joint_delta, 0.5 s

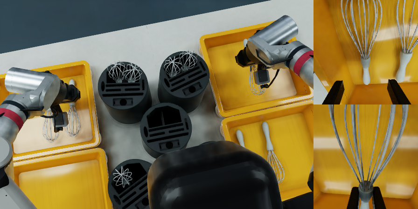R joints -82 -57 83 -52 92 -54 -69, 467 -367 71, 10 -11 -99, 5 99 -10, 14. L joints -90 58 -94 -59 -79 -50 74, 470 279 81, 10 -6 -99, 12 99 -5, 62. Camera 146 41 1097, 23 -5 -97, -21 -98 0

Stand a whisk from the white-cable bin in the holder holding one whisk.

R495402364333331406634486 L500500500500500500500501
